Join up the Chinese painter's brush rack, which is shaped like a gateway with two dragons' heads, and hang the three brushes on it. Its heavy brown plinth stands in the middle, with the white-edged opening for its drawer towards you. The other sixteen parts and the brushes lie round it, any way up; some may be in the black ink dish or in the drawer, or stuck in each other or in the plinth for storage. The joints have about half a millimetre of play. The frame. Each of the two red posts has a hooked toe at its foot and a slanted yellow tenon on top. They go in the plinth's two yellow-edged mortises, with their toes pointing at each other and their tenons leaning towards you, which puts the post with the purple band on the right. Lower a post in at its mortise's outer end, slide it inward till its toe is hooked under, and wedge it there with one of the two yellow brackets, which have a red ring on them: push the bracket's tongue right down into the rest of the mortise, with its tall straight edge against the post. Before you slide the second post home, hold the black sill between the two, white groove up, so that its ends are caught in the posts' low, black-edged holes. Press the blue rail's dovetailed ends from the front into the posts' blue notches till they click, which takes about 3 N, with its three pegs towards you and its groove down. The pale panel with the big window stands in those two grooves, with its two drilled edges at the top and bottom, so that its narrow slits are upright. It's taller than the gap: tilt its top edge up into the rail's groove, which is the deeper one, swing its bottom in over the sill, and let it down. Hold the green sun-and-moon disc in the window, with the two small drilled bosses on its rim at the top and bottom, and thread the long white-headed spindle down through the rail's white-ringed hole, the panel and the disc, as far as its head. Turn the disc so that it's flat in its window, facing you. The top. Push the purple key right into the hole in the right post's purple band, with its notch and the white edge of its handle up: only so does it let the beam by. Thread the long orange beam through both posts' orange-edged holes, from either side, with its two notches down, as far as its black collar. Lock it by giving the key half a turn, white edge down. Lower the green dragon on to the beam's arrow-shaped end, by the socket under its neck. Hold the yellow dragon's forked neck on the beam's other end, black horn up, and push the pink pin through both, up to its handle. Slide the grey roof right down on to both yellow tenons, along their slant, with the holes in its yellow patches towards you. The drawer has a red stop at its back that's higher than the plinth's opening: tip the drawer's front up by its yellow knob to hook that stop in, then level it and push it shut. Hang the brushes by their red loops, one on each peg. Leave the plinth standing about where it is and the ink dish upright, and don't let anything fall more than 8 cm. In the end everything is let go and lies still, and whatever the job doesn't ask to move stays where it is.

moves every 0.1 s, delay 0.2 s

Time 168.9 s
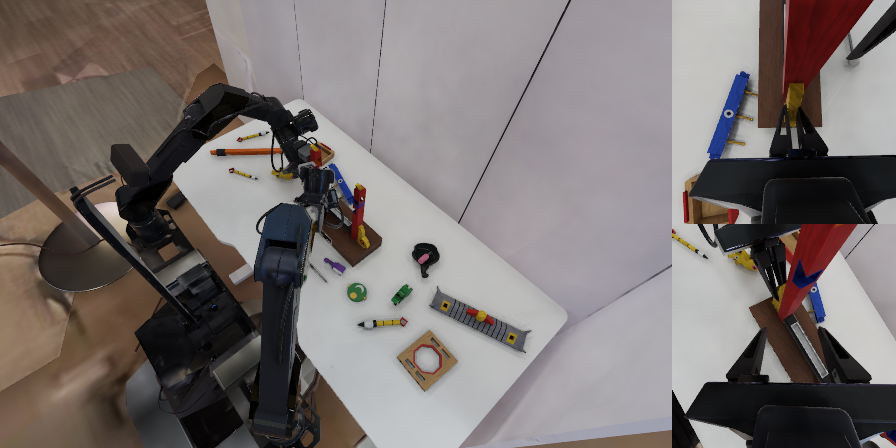C555 R487696410500565576597482515069 L482706426545571446424499435012

hold
hold
hold
hold
hold
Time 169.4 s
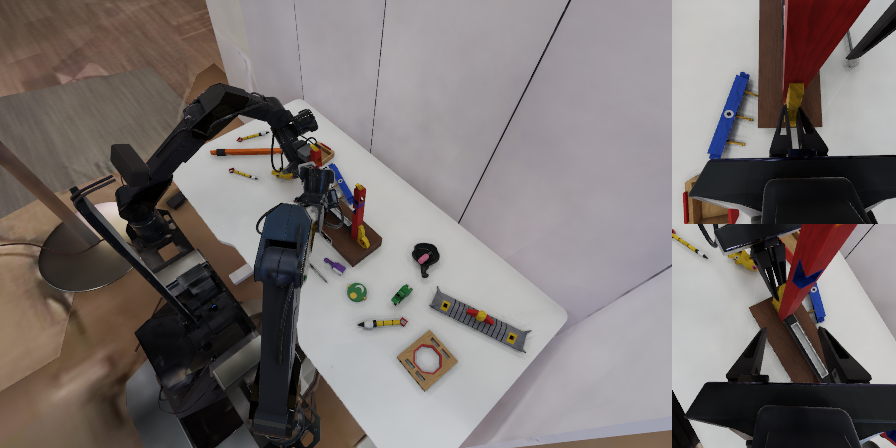C555 R487696410500565576597482515069 L482706426546570446424499435012

L500502500
L500504500499499500490
L499508500
L499511500
L499509500
L499508500
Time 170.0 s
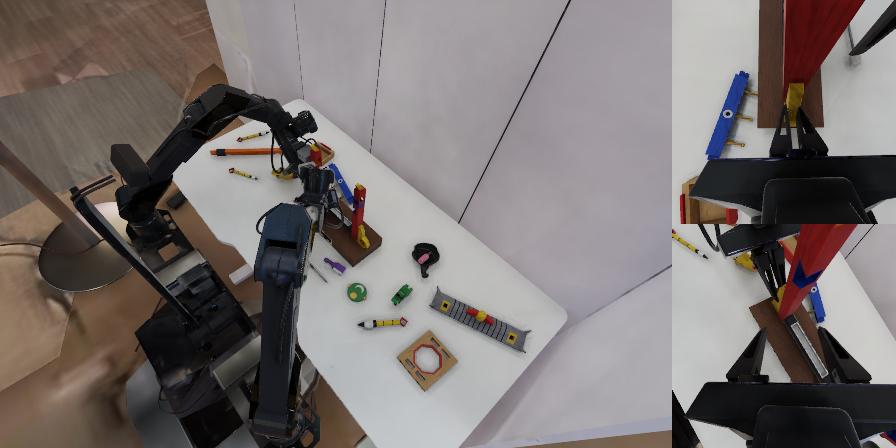C555 R487696410500565576597482515069 L482709426546570445424500435012

L500507499
L500508499
L500508499
L500508499
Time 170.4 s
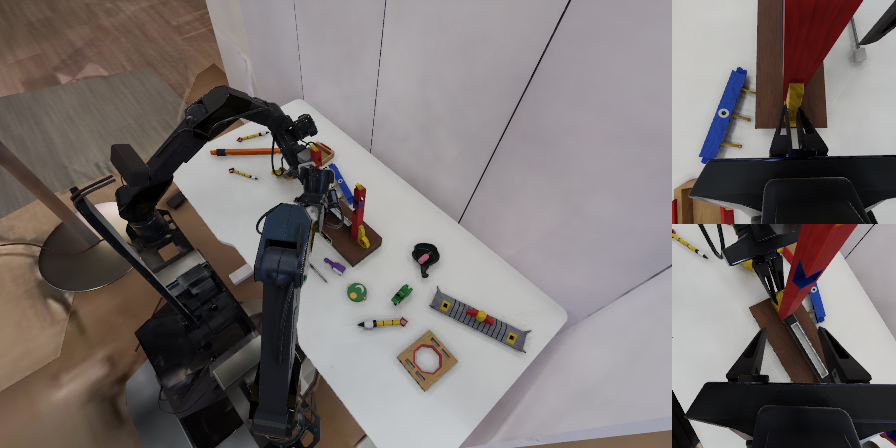C555 R487696410500565576597482515069 L482711426547570445424500435012

L500508500
L500507500
L500507500
L500507499
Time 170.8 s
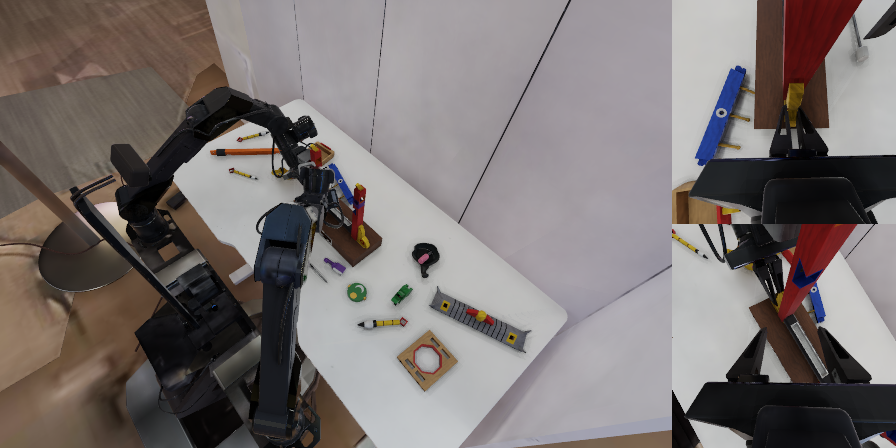C555 R487696410500565576597482515069 L482712426547569445424500435012

L500507499
L500507500
L499507500
L499507500
L499507500
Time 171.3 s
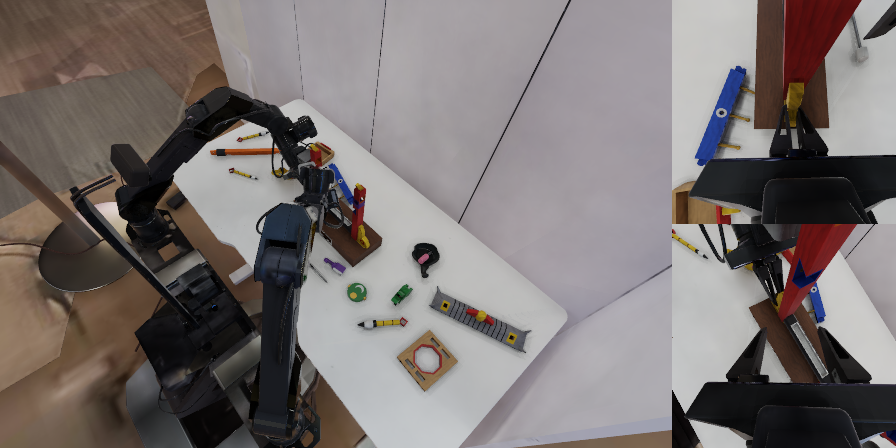C555 R487696410500565576597482515069 L482712426547569445424500435012

L499507500
L499507500
L499507500
L499507500
L499507500
L499507500
L499507500
L499507500
L499507500
L500507500
L499503499500499501490
L497499498500499500490
L496499496
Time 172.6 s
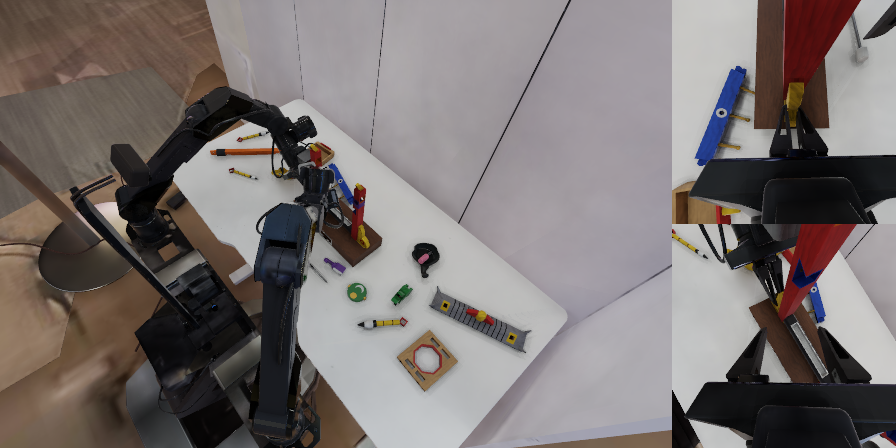C555 R487696410500565576597482515069 L482712426548568445424500435011

L495500494500499501490
L495500495
L495500495
L496500495
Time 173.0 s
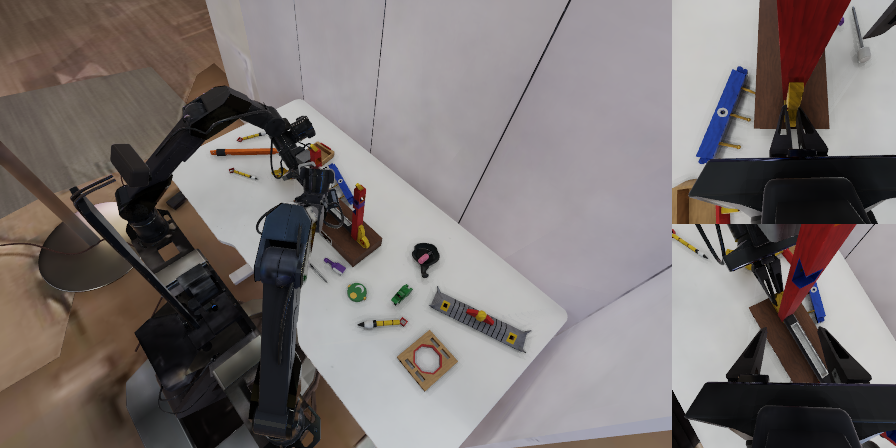C555 R487696410500565576597482515069 L482712426550568446425503434011

L496500495
L496500495
L495500495
L496500496
L496500496
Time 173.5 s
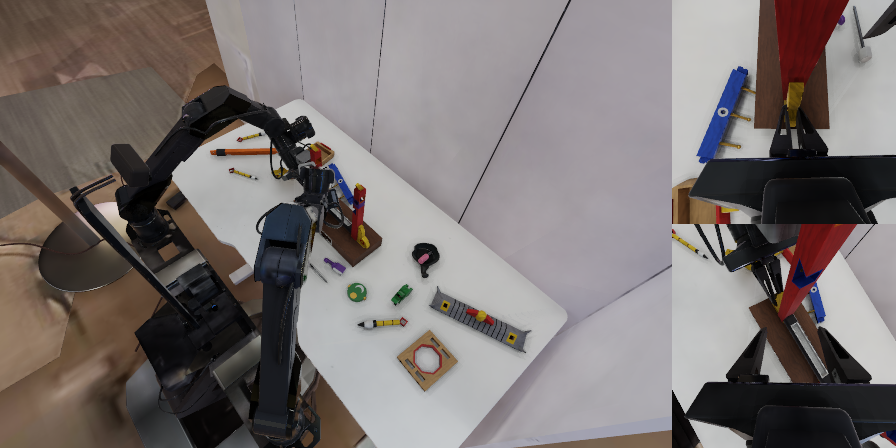C555 R487696410500565576597482515069 L482712426550568447425503433011

L497500497
L498500498
hold
hold
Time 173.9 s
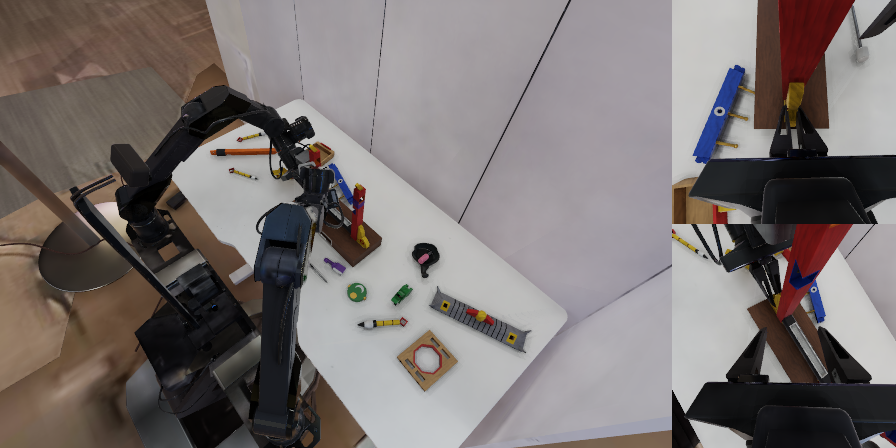C555 R487696410500565576597482515069 L481712426549569447425501433011

hold
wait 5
L500501499500500500515
L500501499500500500515
L501500500500500499513
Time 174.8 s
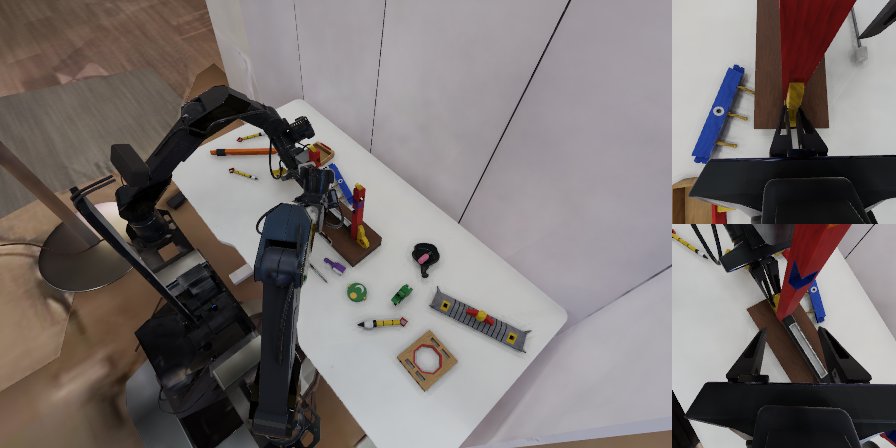C555 R487696410500565576597482515069 L481712425548569446425500433013

L504499503
L504499504
L504498504
L504497504
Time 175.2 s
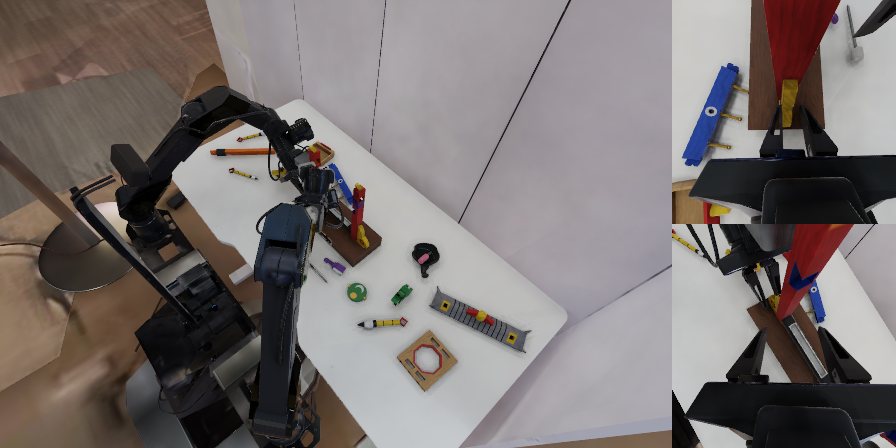C555 R487696410500565576597482515069 L480713424547569445425498434026

L504497503
L502497503
L501498502
L501498501
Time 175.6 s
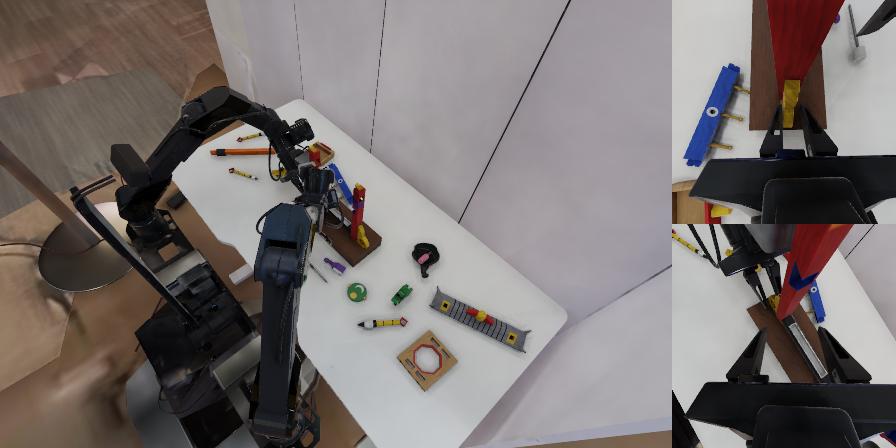C555 R487696410500565576597482515069 L480713424548569446425500434026

hold
L493489509
L486480518
L486480532504499499514
L489487539507499499514
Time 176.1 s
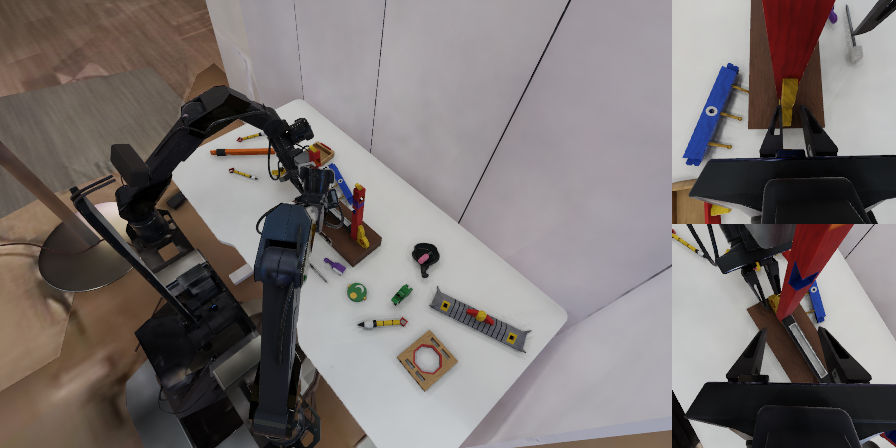C555 R487696410500565576597482515069 L478710426547569445425499434026

L495495526505499500508
L497499527507500501500
L497501532511501501500
L498499539512500500500
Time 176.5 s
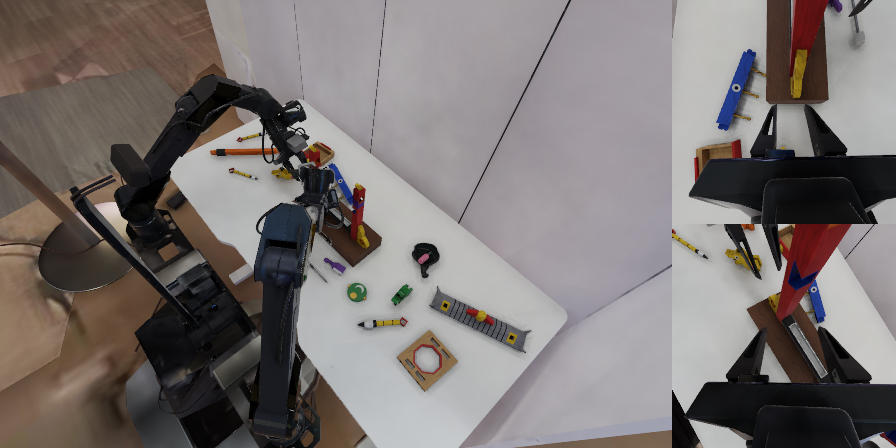C555 R487696410500565576597482515069 L475706438548573450425505435039

L500500543515500500500
L502502542518501500500
L503502527512501500500
L506502519512501500500
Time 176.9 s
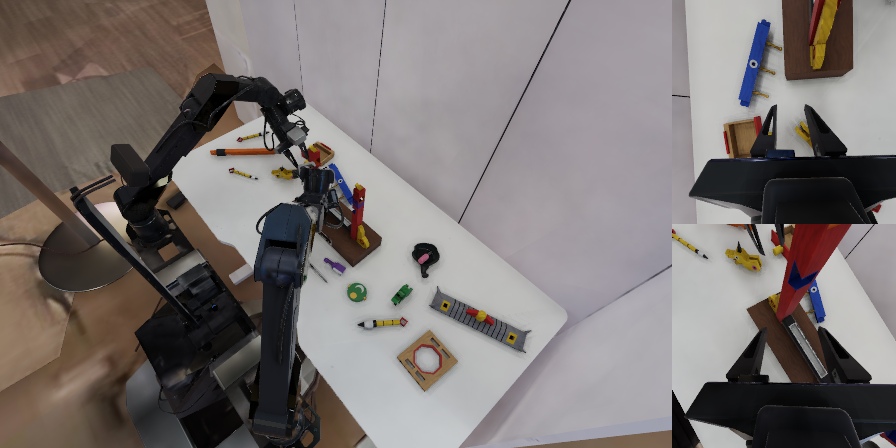C555 R487696410500565576597482515069 L475706453547581466424518438039

L510504520517502500500
L515504517520503499500
L517503510520503500500
L520505499519503500500
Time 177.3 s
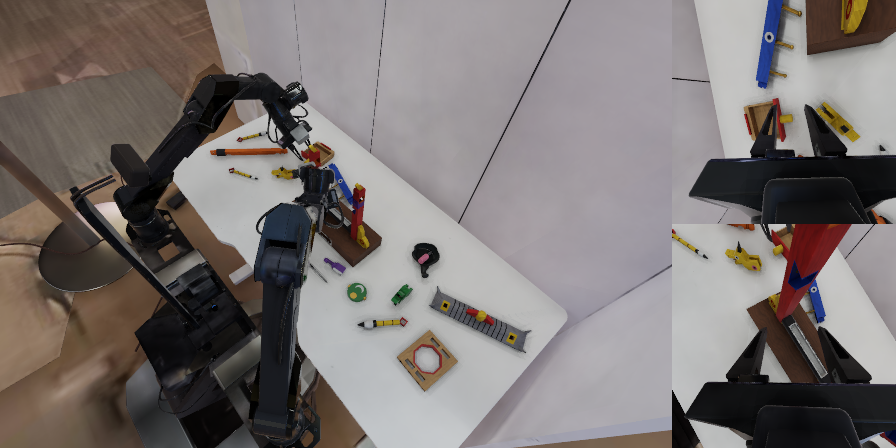C555 R487696410500565576597482515069 L478707462547587483423531444039

L522505492519502500500
L524506484517502500500
L522506480514502501500
L518506482511502501500
